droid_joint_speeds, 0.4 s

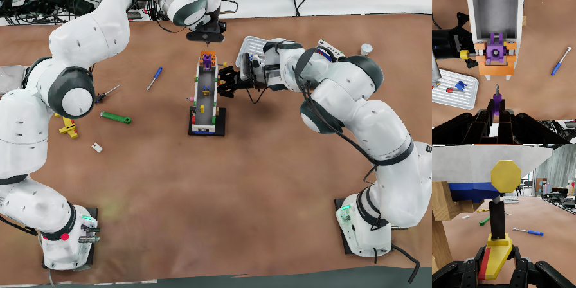R joints 57 46 -30 -108 126 105 -143, 524 2 116, 5 97 -23, 100 -5 -1, 48. L joints -26 42 -31 -63 32 110 129, 603 8 297, 25 -2 -97, 8 100 0, 12. Camera -271 20 1221, 43 -2 -90, -4 -100 0

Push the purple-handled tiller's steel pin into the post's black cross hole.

[0.00, -0.01, 0.00, 0.00, 0.00, 0.01, 0.00, 0.91, 0.00, 0.00, 0.00, 0.00, 0.00, 0.00, 0.00, 1.00]
